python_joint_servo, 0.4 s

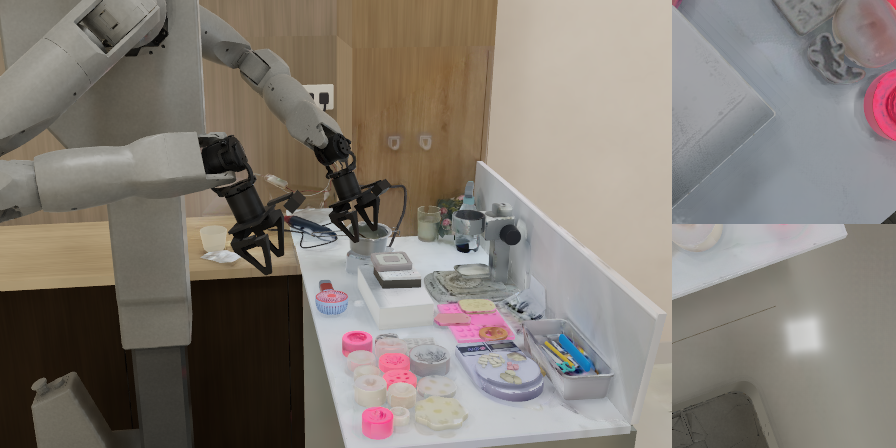R joints 49 -28 -20 141 -85 -54 -59, 255 -381 346, 39 -14 -91, -34 -94 0, 89. L joints 54 37 -92 -102 92 40 -40, 496 -19 253, 33 -28 -90, -65 -76 0, 89. Torso joints -54. Base. Camera 173 -1756 918, 14 93 -34, 99 -15 0
right.servo_j([0.858, -0.486, -0.348, 2.465, -1.478, -0.950, -1.034])
right.gripper.move(0.089)
left.servo_j([0.942, 0.638, -1.606, -1.787, 1.605, 0.690, -0.691])
left.gripper.move(0.089)
torso.move(-0.054)
base.move(0.000, 0.000, 0.000)

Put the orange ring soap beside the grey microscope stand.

base.move(0.020, -0.001, 0.001)
